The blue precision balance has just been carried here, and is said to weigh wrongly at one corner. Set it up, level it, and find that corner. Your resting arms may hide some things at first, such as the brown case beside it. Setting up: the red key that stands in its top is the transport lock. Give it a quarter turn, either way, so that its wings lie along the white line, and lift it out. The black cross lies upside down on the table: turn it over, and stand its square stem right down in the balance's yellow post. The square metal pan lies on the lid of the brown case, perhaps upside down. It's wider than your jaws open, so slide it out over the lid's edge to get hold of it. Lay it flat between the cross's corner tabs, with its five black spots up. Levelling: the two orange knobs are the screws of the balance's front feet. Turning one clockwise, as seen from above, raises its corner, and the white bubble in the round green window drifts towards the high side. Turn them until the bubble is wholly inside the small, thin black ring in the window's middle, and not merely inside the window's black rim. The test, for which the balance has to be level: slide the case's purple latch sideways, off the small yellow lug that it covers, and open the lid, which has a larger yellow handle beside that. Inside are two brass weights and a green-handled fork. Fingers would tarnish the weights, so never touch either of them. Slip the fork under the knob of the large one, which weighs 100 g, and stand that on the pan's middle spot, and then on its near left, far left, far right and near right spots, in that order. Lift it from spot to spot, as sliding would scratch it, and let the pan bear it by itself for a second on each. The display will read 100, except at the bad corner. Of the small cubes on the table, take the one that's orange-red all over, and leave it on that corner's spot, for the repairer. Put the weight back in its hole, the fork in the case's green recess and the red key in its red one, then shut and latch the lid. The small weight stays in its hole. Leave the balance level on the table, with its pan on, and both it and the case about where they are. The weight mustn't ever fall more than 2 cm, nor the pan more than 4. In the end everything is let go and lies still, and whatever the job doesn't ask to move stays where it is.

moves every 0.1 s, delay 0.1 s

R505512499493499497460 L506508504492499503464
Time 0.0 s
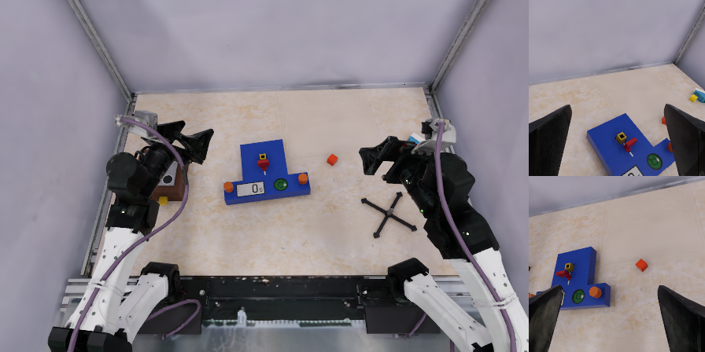C561 R560664359483520597594532510088 L455657374545483587583473451089

R509524498487497495460 L512515509484498505464
R514534497481496492467 L516521513478497507473
R514537495479494491494 L515519514476495509500
R511533492479491491500 L511526516474492511500
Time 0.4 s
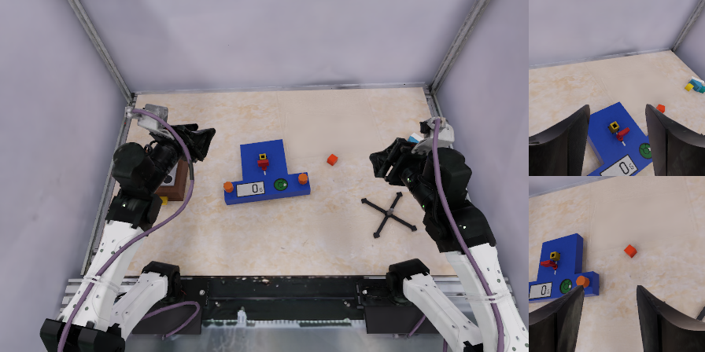C561 R564673360486534593595530504047 L461660375548495588583470453053

R510528491480490491500 L510531515472492512500
R511525491481489491500 L509527512473492511500
R511525491481489491500 L508526512474492511500
R512526491481490491500 L509527511474492511500
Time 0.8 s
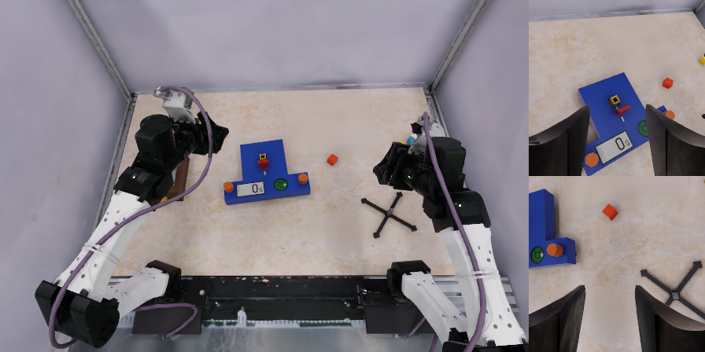C561 R568686358484557581597524502046 L466669380543525587588468465053

R512526492481490491500 L511528510473492510500
R513525492481490491500 L512528508473492509500
R514524493482491491500 L512528508473492509500
R516523494482491490500 L512530506473492509500
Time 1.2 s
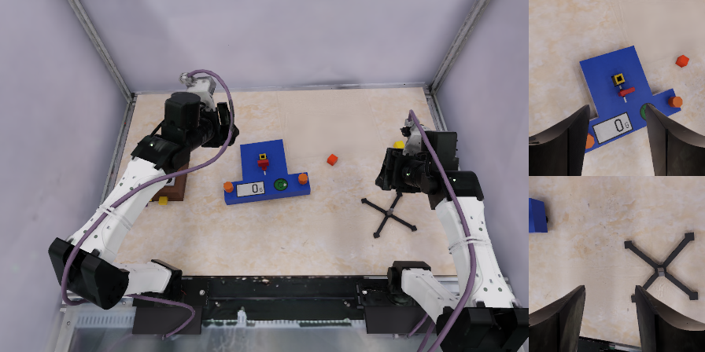C561 R572700356484576563598518504046 L472677384535551578593471478053

R516524494482491490500 L513531505473492509500
R518525495482492490500 L514534504472493509500
R520525495482493489500 L515536502472493509500
R521525495482493489500 L516539501472493509500
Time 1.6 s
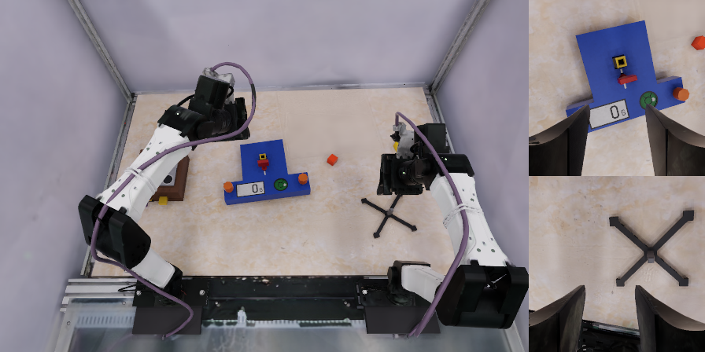C561 R575711354485589543599513508046 L478687388526573563596475489053

R522523496482493489500 L516541499473493509500
R518514498487495491500 L510530495480494507500
R518512498488495492500 L510530494481495506500
R517510498489495492500 L509527493482495506500
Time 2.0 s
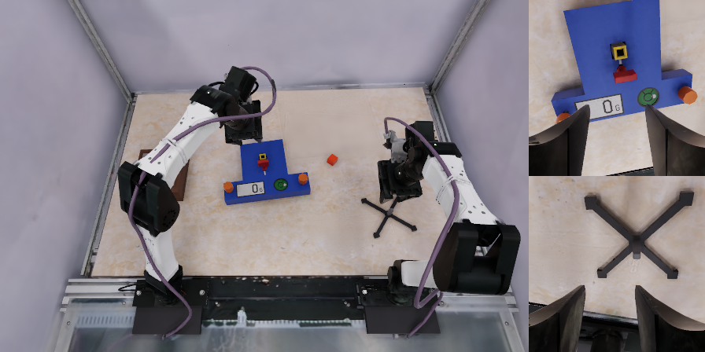C561 R579721352489597524599508512046 L484700390517588544598482499053

R517510498489496492500 L513524498484495505500
R514506498492497494500 L510520496487497504500
R512503498493497494500 L507520492487497504500
R512501499494497495500 L505514491489498503500
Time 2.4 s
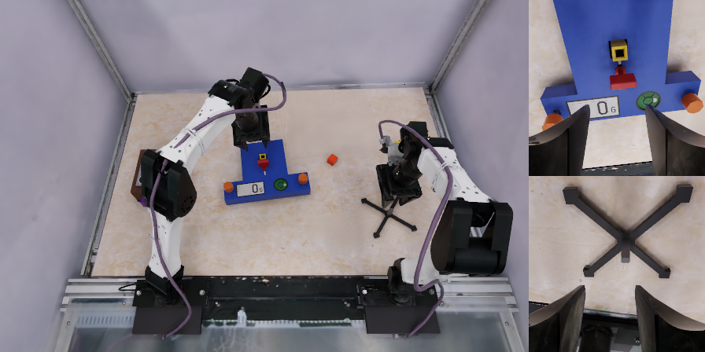C561 R582727351493599513599505514046 L488708391511594532599487505053

R511502499493497495500 L507510495491498502500
R510502499493498495500 L507511494492498501500
R510499499495498496500 L507511493492499501500
R509497501496498496500 L506509493492499501500
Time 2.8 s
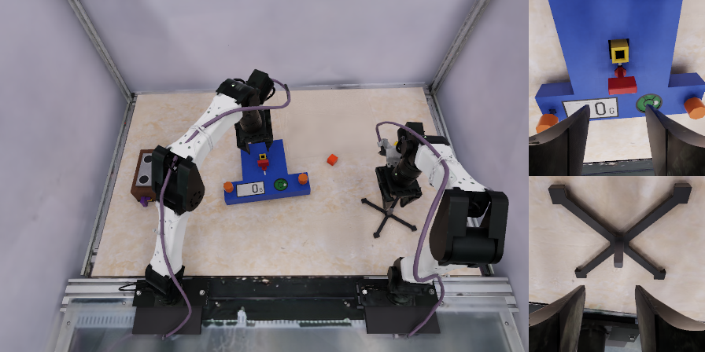C561 R583730351496600507599503516046 L489712391508596526599490507053

R508497500497498497500 L506507495493499501500
R508497500496498497500 L506507495493499501500
R508498499496498497500 L505508493493499502500
R508497500497498497500 L504506492494499501500
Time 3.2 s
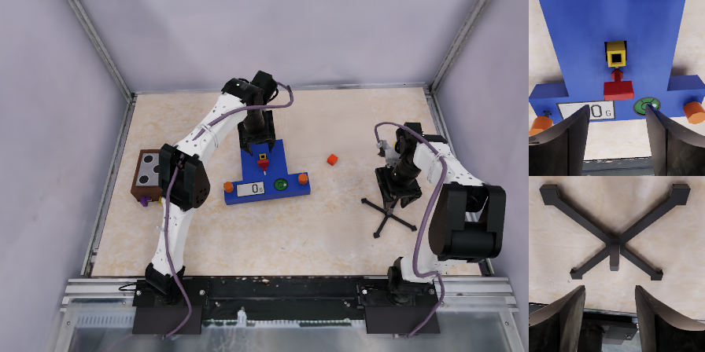C561 R584732351497600504599502517046 L491715391507597522599491508053

R507495500498499497500 L502503492495499501500
R506493501 L501500492496499500500
R506492501 L500499494497499500500
R505492501 L501499494
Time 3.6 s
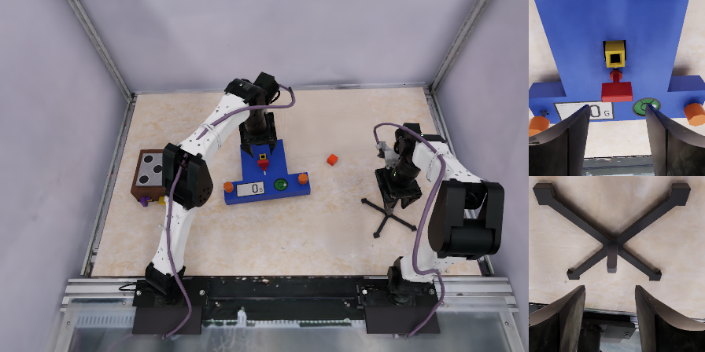C561 R585733350498600503598501517046 L491716390506598520599492509053

R505492501 L501499495
R505493500 L501499495
R504496498 L501499497
R502499496 L501500498
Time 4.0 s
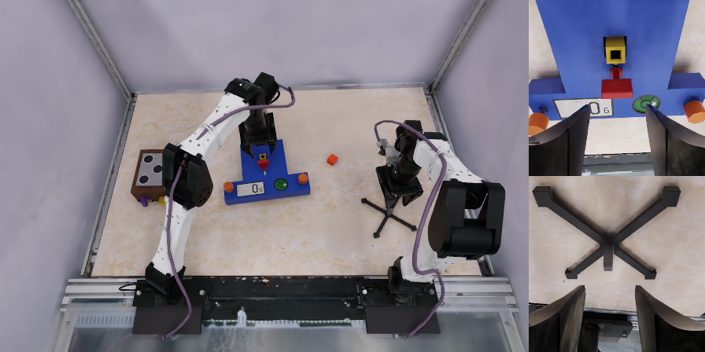C561 R586731351500600503598500518046 L491716390506598518599492510053

R501500497
hold
hold
hold
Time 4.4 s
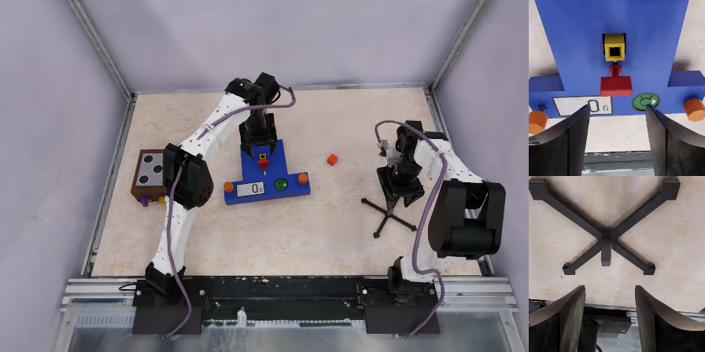C561 R586731350500600502598500518046 L491716389506598518599492510053

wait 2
R498503499501499500500 L501503497497500502500
R496506496 L502506494494500504500
R496514496 L502511494494500504500
R496521496 L499515492495500504500
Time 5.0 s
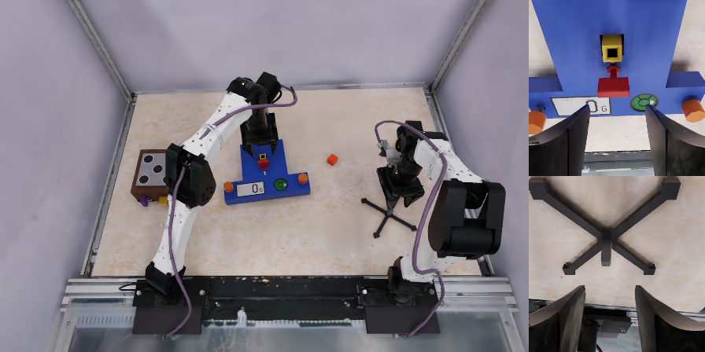C561 R586731350500600501598500518046 L493716389505599516599493510053

R496520495 L496512492496500503500
R497520497 L495511495
R497520498 L497509498
R497521498 L498511499
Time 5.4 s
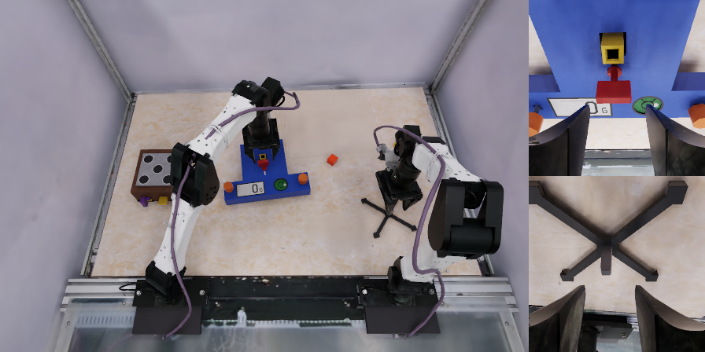C561 R586735350500600502598500518046 L492720387502599511599497510053

R497518496 L499506501
R497516497 L500503503503500499500
R497515497 L500501504504500498500
R497516496 L500503503503500498500
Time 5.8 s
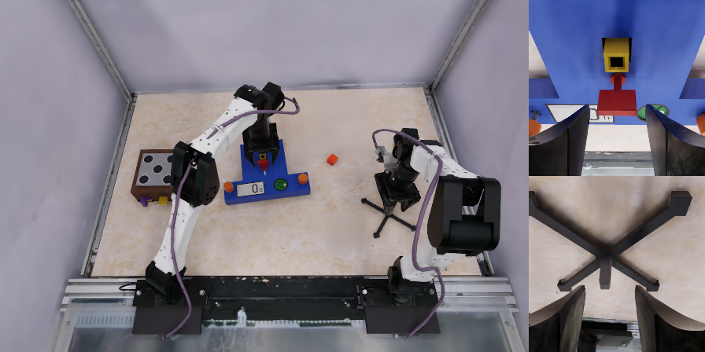C561 R586738350500600502598499518046 L492725387501600509600498510053

R497517494 L499502502503500498500
R497516494 L500497504504500498500
R496513495 L500495504504500498500
R496510495 L500491504504500498500
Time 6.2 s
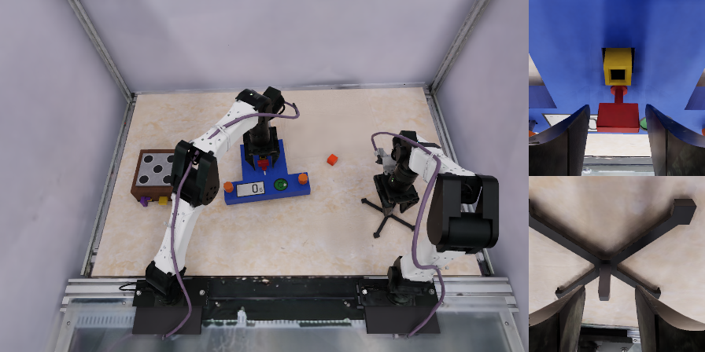C561 R586741350500600502598499518046 L492728386500600508600499510053

R496508495 L500491503504500498500
R497507494 L499491502504500498500
R497507493 L499491502504500498500
R497507493 L499490502504500498500
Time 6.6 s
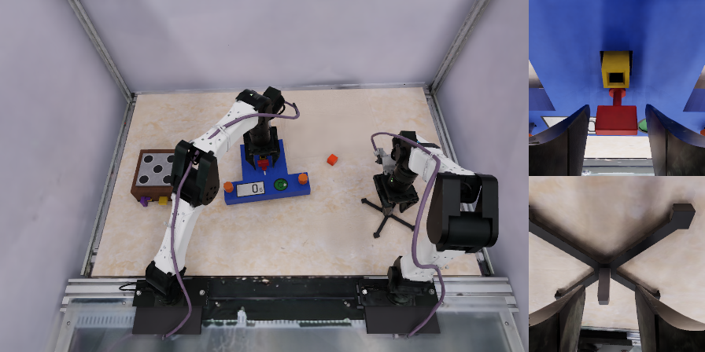C561 R586741350500600503598499518046 L492729387500600509600499510053

R497506494 L499487503504500498500
R498504497 L500486504504500498500
R498502499 L500489503503500499500
L499497501
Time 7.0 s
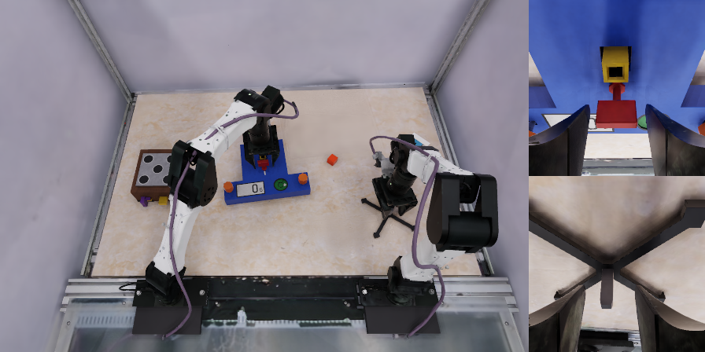C561 R586743349500600501598500518046 L492726387502599512599497510053

L499502500
L499504500
L499504500
L499504500
L500504500
L500504500
L500504500
L499504500
L499503500
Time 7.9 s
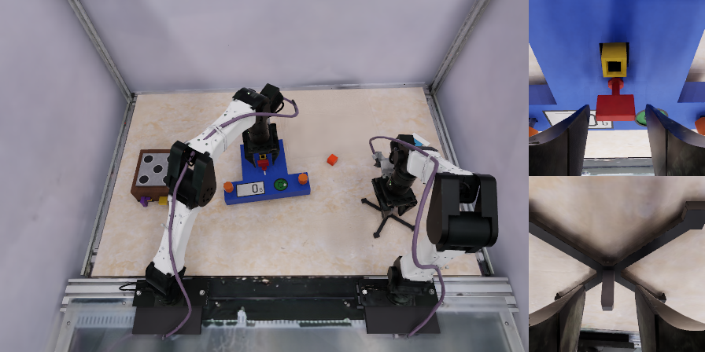C561 R585743349500600502598500518046 L492725387503599513599496510053

L500503500
L500503500
L500503500
L499503500
L499503500
L500502500
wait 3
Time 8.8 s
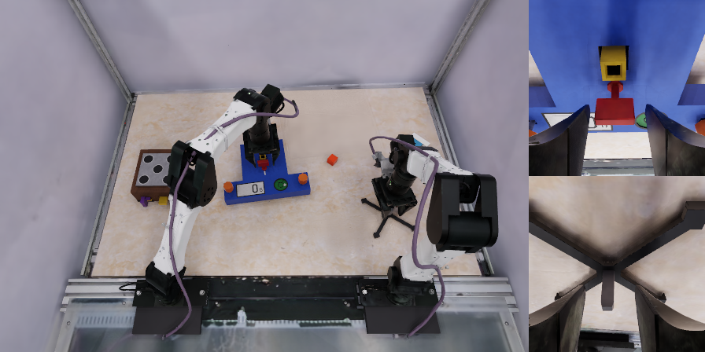C561 R585743349500600502598500518046 L493726387503599512599496510053

L498500499
L498500499
R500499500501499500460 L499500499500500500460
R500499500501499500460 L499500498500500500460
R500499501500499500468 L499500498500500500460
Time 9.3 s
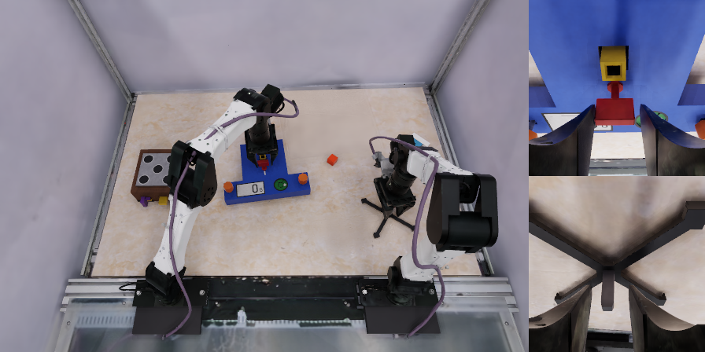C561 R585743349500600502598500518022 L493726387503599512599496510038

R500498501501500500492 L499500499500500500468
R500498501501500500492 L499500499500500500468
R500499502501500499492 L499500499500500500468
R500499502
R500499502
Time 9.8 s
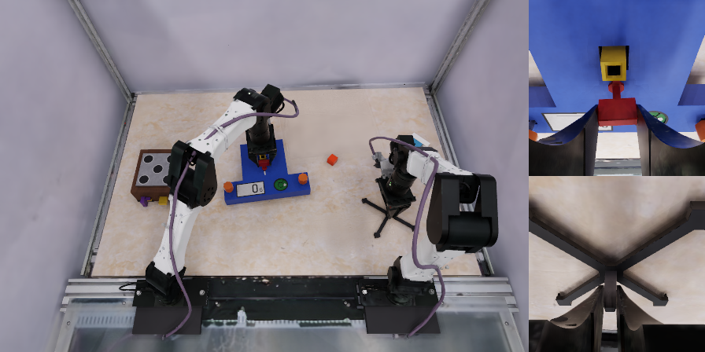C561 R585743348500600501598500519010 L492726387503599512599496510034

R501492501 L500500498500508500490
R502484501 L500500498500516500490
R502471501 L501500498501524500490
R501460502 L501500498501528501490
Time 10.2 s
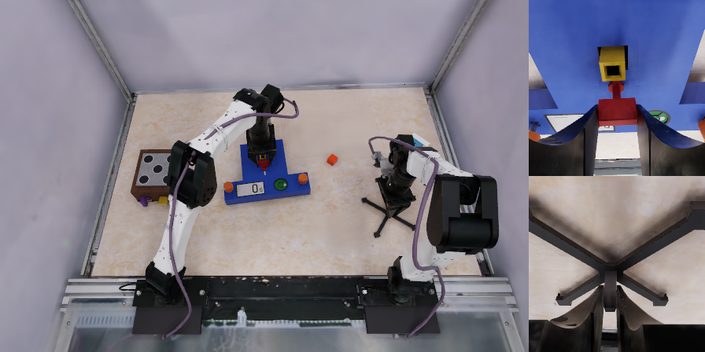C561 R585742348500600502598499519010 L492726387504599513600496504034

R501454503 L502500498501529501490
R501456501 L501500499501528501490
R501463496 L501500498500525501490
R501476493496500500492 L501500499500526501490
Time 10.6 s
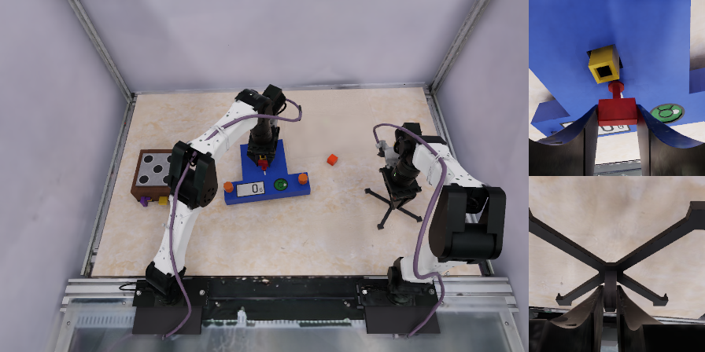C561 R585730351501600506598498519010 L492726387506599513598496480034

R501486494496500500492 L502500498500528501490
R501492496497500500492 L502500498501530501490
R501493499 L502500499501532501490
R501494502 L502500499500532501490
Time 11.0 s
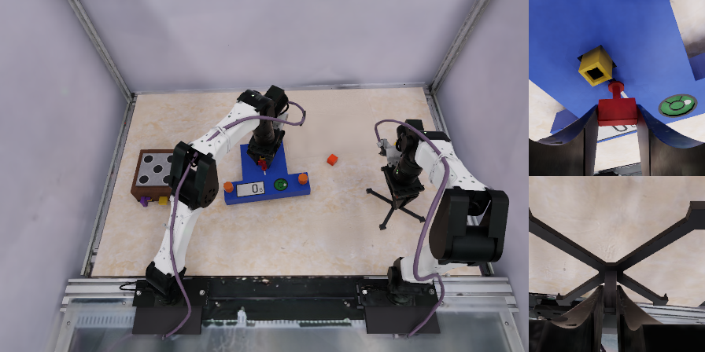C561 R585727349501600503598499519010 L492726387509599513591497458034

R501494503 L501500498500533501490
R501495503 L502500498500533500490
R500497501 L501500498500533500490
L501500498500533501490
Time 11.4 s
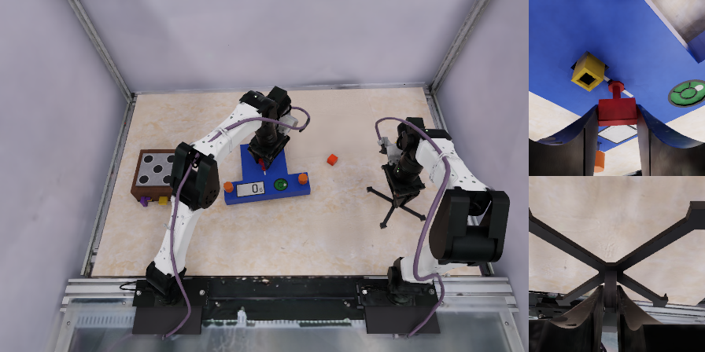C561 R585726350501600503598499519010 L492726387512599512575499434034

L500500498500533501490
L500500497501533501490
L500500497501533501490
L500500497500533501490
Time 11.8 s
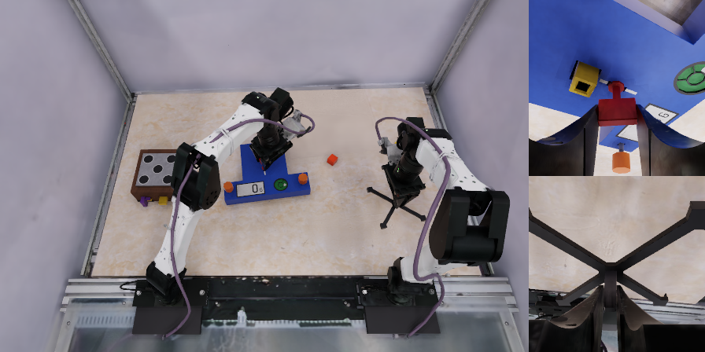C561 R585725349501600503598499519010 L492726387514599509553500415034

L500500497500532500490
L499500497500532500490
L499500496500532500490
L500500496500524500490
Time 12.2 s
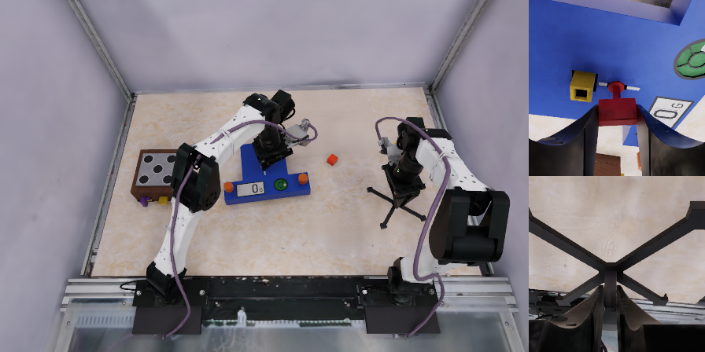C561 R585725349501600503598499519010 L492726387516599506527502404034

L500500497499516500490
L500498498499509500490
L500496497498505499490
L500492497498504499490
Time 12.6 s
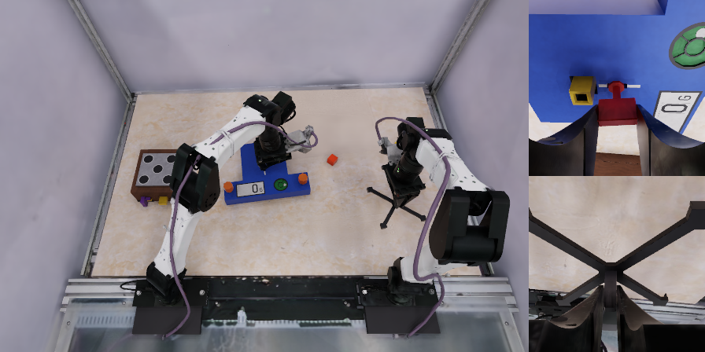C561 R585725349501600503598499519010 L492726387516599505512503401034

L500489497498503499490
L501487497
L502484498
L502483499
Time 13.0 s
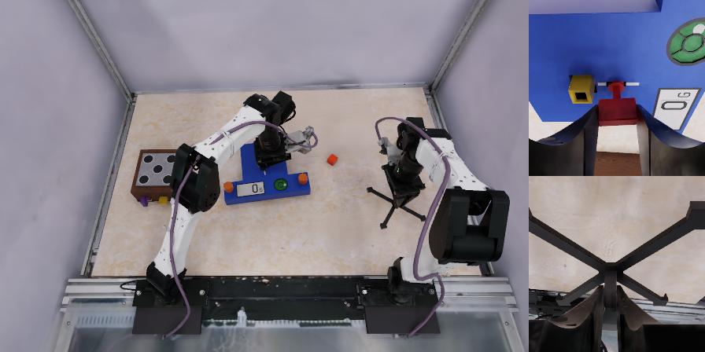C561 R585726349501600502598499519010 L492725387516599504510502401034

L501484499
L501485498
L502489499
L503492500
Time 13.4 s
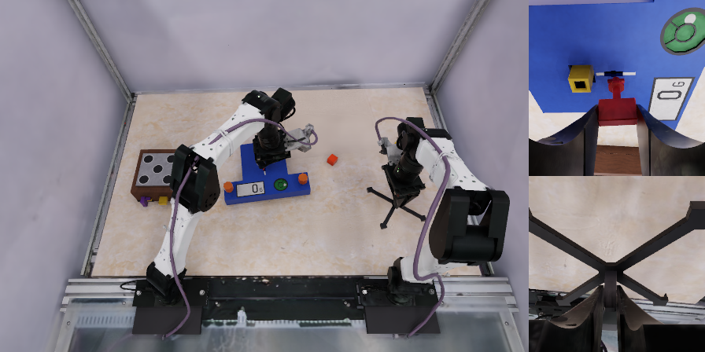C561 R585726349501600502598499519010 L491722386516599503510502400034

L503494501
L504495502
L504495502
L504495503
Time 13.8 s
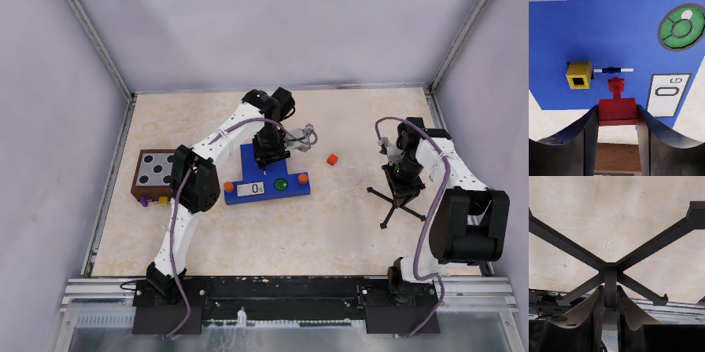C561 R585726349501600502598499519010 L491721386515599503510501400034

L504498502
L503501500
L502504499
L501504498
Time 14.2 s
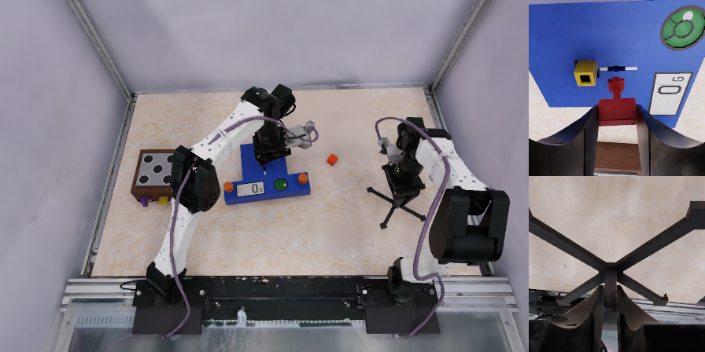C561 R585726349501600502598499519010 L492719387517599504509503400034

L501502499
hold
hold
hold
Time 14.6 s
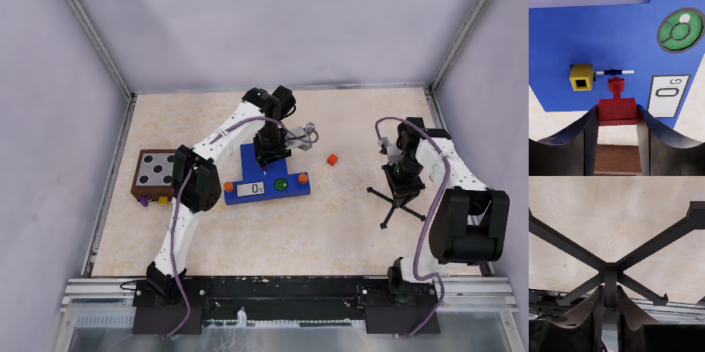C561 R585726349501600502598499519010 L492720386517599502509501400034

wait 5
L500495500
L500491500
L499481491505493499490
L497474481508487499490
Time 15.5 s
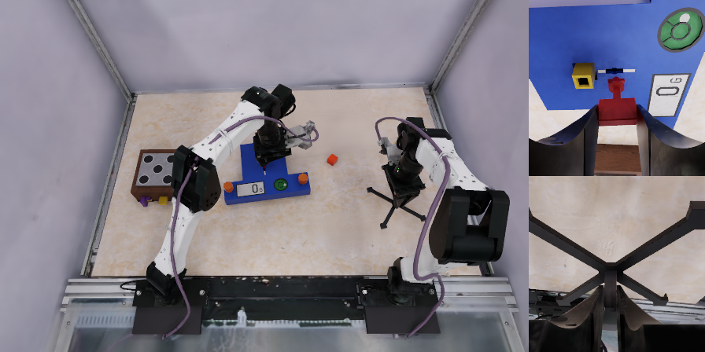C561 R585726349501600502598499519010 L492719387518598503509501400034

L494469471512481498490
L496457471518477496490
L499457474522475494490
L499465478523473494490
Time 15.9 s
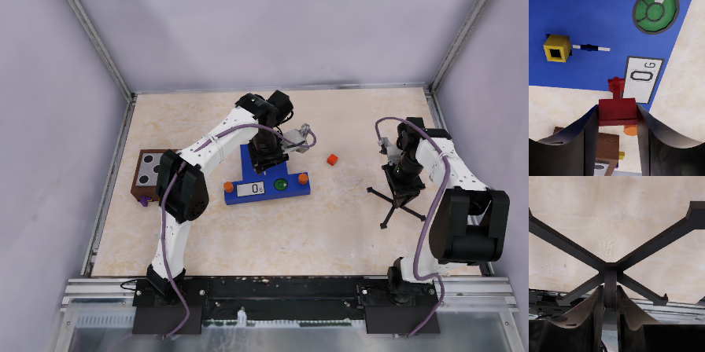C561 R585726349501600502598499519010 L489713377516598510523506403034

R485498502503500505492 L496480483520473495490
R470496504506501510492 L495489486518474496490
R461495504508501513492 L497493491516477496490
R453493504510502517492 L496493492516477495490
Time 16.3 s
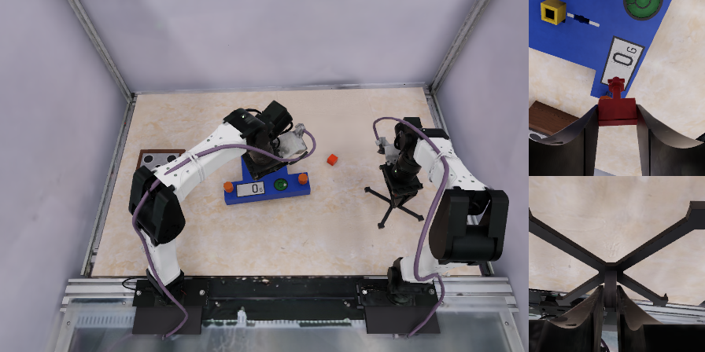C561 R582725350498600503598501520010 L487707368516595526542517411034

R450492503512503519492 L496492491517477495490
R453494500510503519492 L495492492517479495490
R451496498509502520492 L495492490518478494490
R449496500510502521491 L494493490519477493490
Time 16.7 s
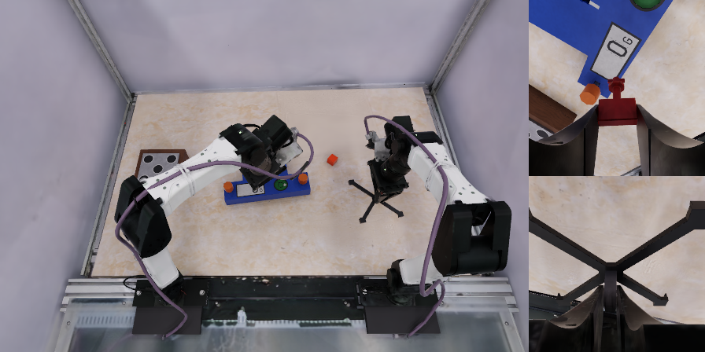C561 R570722353485598515597512520010 L485707362512592537556524421034

R456497500509502519491 L494495493517480494490
R454495501511501521492 L493496493518478493490
R452492503512501523492 L492497493520476492490
R461494502510501519492 L493499496517480493490
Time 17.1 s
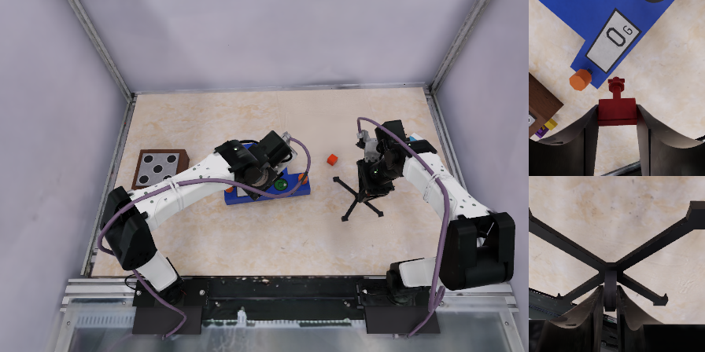C561 R558721354471593524595524521010 L483707357508588547569529434034

R458491502511500520492 L492499495519479492490
R457489504513499522492 L492499496521477491490
R454488503515498525492 L489504493523475490490
R451484503517497527492 L488504491525474490490
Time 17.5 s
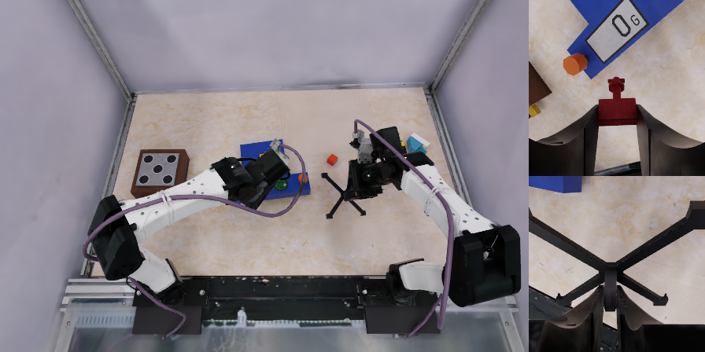C561 R547719354458584534590536523010 L480710352503582557579533449034

R453479506518497528492 L487505494526473488490
R454475507519496528492 L486506497527473487490
R457471507519495528492 L485508498528473486490
R459468506519495528492 L484509500529474486490
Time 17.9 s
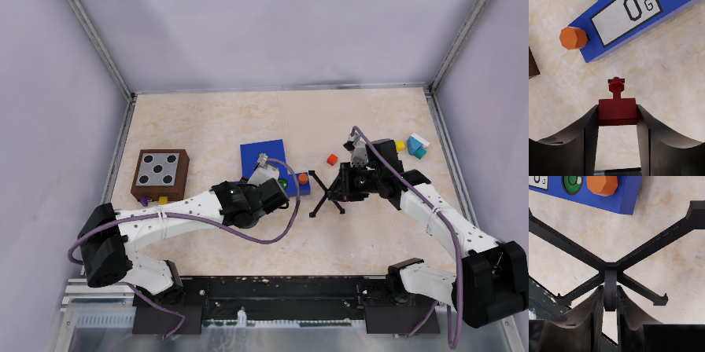C561 R535715355442568544581550531010 L477714346496572569589534470034

R462464504520494529492 L484509502531475485490
R464461503520493529492 L483510503532476484490
R467457501521492528492 L482512505533478483490
R468453500521491528492 L482513507534479483490
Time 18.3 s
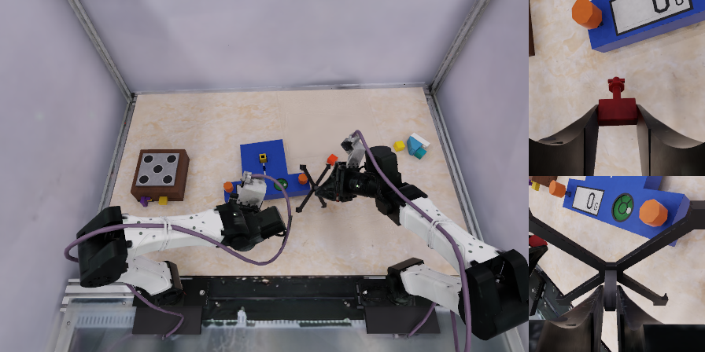C561 R526708356428547551568561541010 L472721342487559579595529493034

R471448498522491528492 L482514509534481483490
R473445496522490528492 L483516510534483483490
R476440494521490528492 L484518511533486485490
R478438492521490528492 L485517511532488485490
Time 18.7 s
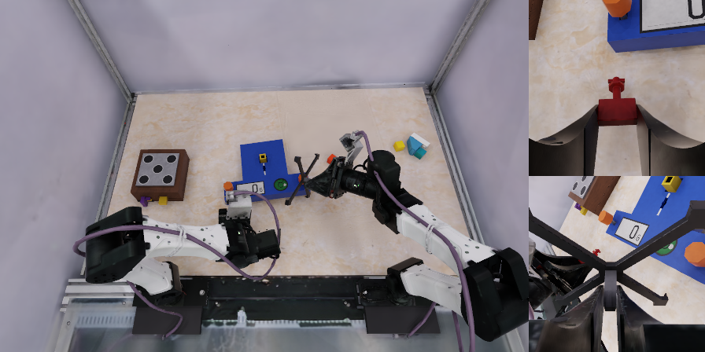C561 R519697357418521552552567554010 L467730342479544587597518515034

R485453491516491521492 L491507511527492488490
R488456489515491519492 L495505509522495490490
R491459488514492517492 L498503508518498492490
R491460487513492517492 L498505507516500495490
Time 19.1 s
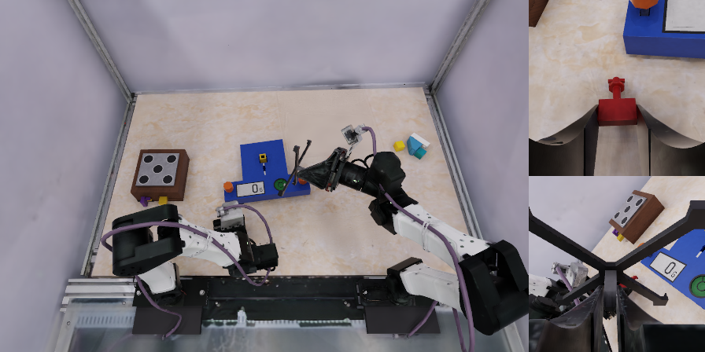C561 R514683358413498549535567565010 L464737344473533591596505527034

R492464487512493515492 L496504506513501498490
R494468488511494513492 L497500505512502499490
R496472489510495511492 L498496505511503499490
R497475490509495510492 L497495505511503501490
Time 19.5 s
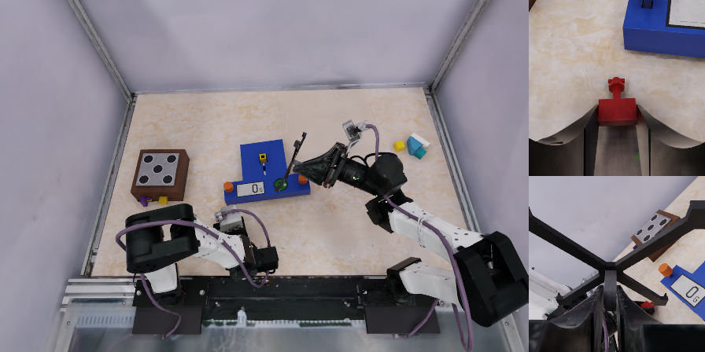C561 R511674356412484544524566572010 L465741344472530591596500529034

R498477491509496509492 L496495504510503502490
R498478491508496508492 L496494504509503503490
R498479491508496507492 L495495503509503503490
R498478491508496507492 L495495503508502503490
